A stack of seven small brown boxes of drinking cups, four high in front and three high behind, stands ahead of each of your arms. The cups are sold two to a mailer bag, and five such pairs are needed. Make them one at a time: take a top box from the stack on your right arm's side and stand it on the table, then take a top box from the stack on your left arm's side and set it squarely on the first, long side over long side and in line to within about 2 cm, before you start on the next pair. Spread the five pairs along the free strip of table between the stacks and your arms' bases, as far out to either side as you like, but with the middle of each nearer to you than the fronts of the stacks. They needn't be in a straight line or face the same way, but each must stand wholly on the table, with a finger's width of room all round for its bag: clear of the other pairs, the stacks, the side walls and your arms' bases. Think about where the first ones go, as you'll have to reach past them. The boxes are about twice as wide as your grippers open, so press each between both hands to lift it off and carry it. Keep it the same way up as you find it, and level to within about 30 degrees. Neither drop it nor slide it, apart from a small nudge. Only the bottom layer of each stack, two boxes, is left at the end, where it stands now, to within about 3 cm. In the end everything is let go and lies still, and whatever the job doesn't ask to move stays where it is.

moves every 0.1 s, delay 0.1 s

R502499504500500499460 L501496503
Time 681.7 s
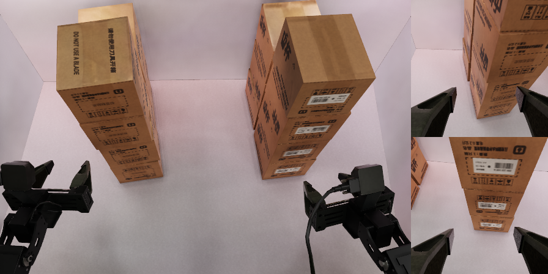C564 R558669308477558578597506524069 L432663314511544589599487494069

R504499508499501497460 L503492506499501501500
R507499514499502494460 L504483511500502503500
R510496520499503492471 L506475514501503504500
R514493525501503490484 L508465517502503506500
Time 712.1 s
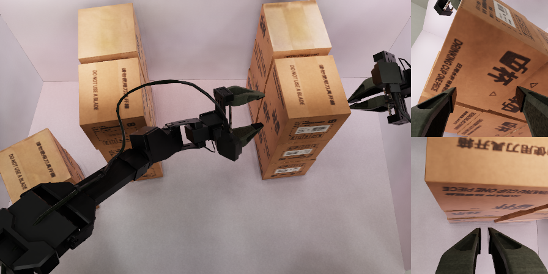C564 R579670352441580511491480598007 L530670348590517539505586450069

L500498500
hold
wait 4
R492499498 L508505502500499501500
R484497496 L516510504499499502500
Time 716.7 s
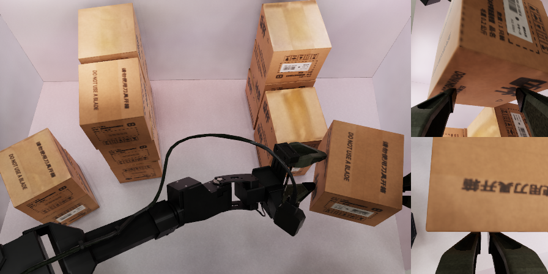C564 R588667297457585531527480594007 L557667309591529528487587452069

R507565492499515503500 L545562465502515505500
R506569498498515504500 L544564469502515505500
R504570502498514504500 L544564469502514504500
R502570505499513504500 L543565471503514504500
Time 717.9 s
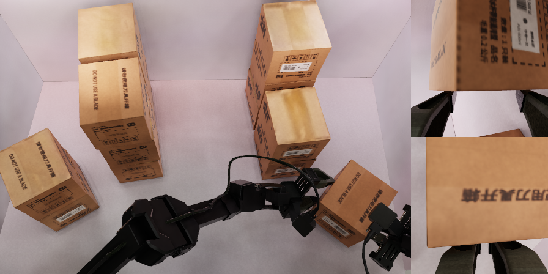C564 R600725295479588542565481573007 L576724319589542519467587462069

R486510499499498504500 L523507449500511499500
R485506499499497504500 L522502449500510498500
R485504499499496504500 L522500449500510498500
R484503498499496504500 L522499449500510498500
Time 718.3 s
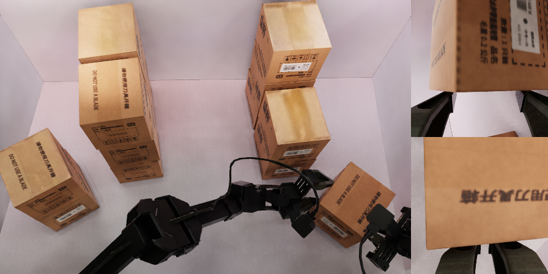C564 R600727295479588542567481572007 L576726319589542519467587463069

R484503498499495504500 L522500449499510498500
R484503498499495504500 L521501448499510499500
R485503499499495504500 L522500448499510499500
R484503498499495504500 L522500448499510499500
R484508498499495503500 L522504448499510498500
R484512498500495502500 L522509448500510497500
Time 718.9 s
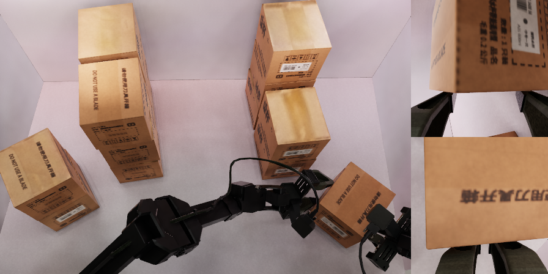C564 R600727295479588542566481572007 L576726319589542519467587463069

R484513498500495503500 L521511447500510497500
R484512498499496503500 L521510447499510497500
R484508498499496504500 L521506448499510498500
R484505497499496504500 L521504448500510499500
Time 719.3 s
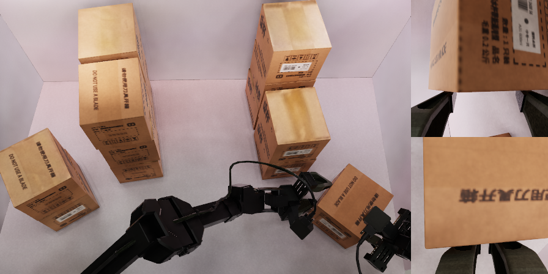C564 R601730295480588543566480573007 L576729319589541520468587463069

R490504494499496504500 L507506474499506500500
R497504490499498503500 L493508500498501501500
R503503488499498502500 L489506504
R507502487 L485504510498500500500
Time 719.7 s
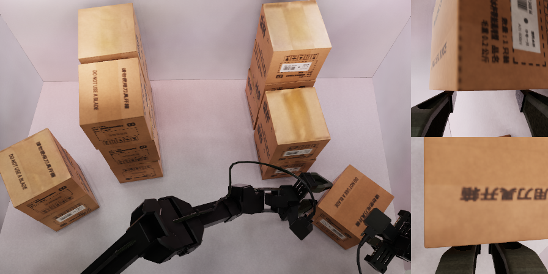C564 R601731294479588542565480573007 L577729318590540518468588464069

R506499489500498500500 L484498508
R502495492501498499500 L484492505499498501500
R498491492501496498500 L482481498499499502500
R496489490500495498500 L479474494499501503500
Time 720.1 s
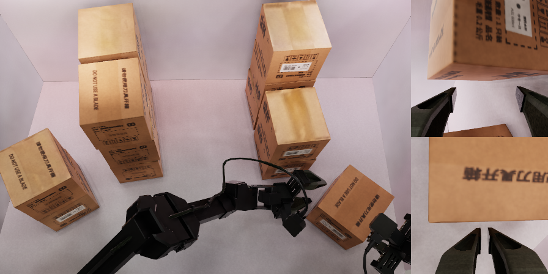C564 R603729292480588543563478574007 L572728319589541518468587463069

R496487488500494498500 L471468492498501503500
R497484488500493497500 L463464494498500504500
R499480489500492497500 L455456496498499503500
R501476491500492496500 L449453497498498502500
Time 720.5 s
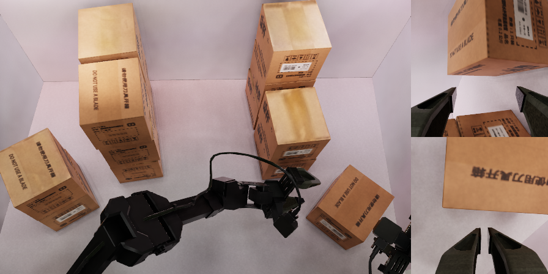C564 R604723290482589543556473578007 L563716316588544516464586463069

R501475494500492497500 L444452499498498501500
R501474497499492498500 L441453501497497501500
R497475500499492499500 L440454504498496500500
R494475503499493500500 L439457505498495499500
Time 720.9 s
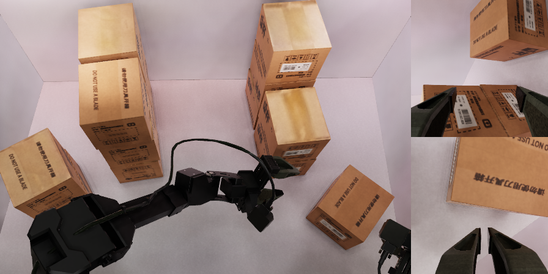C564 R604713289483589542549470582007 L545697316588544518466585460069

R488476508499492501500 L439459507498494498500
R485477511499491502500 L439461508498494498500
R481478516499490503500 L438463509498493497500
R477479519499490504500 L438465510498493497500
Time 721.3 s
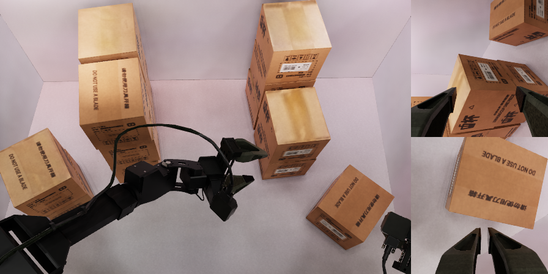C564 R599703293478589541541470586007 L522676320589539525474587458069

R472478523499489505500 L438466510499492497500
R467479525499488506500 L437469510499491497500
R462480528499487507500 L437471511498490498500
R459481529499487508500 L437473512498490498500
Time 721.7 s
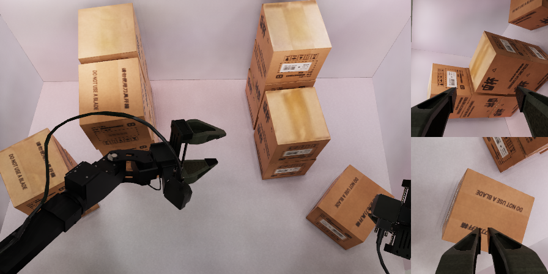C564 R589696300469587538533472590007 L503662323588533534482589458069

R455482530499487508500 L436474513498489499500
R452482531498487508500 L435473515499488500500
R450482533499487507500 L434477516498487501500
R449481534500488507500 L434477517498486501500
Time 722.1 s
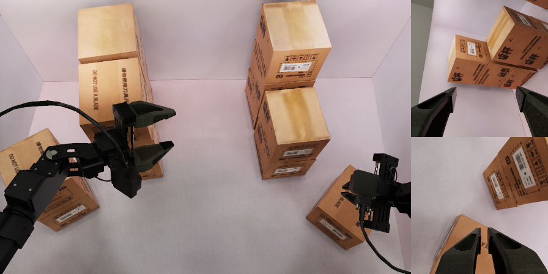C564 R572688310456584532521475594007 L480648326583531546490590458069

R447481536500489506500 L434480517498486502500
R444481537500490505500 L434482518497485502500
R440481538501490505500 L435488517496485502500
R438482538502490505500 L436493517495484502500
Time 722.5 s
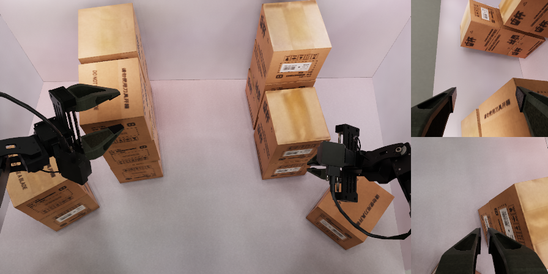C564 R550680323444579525509476597007 L454637331572532562496590458069

R436483538502490505500 L439504518493485502500
R434484537502491505500 L443512519491486501500
R431486535502491505500 L450523520490487500500
R431487535503492504500 L455529520490488500500
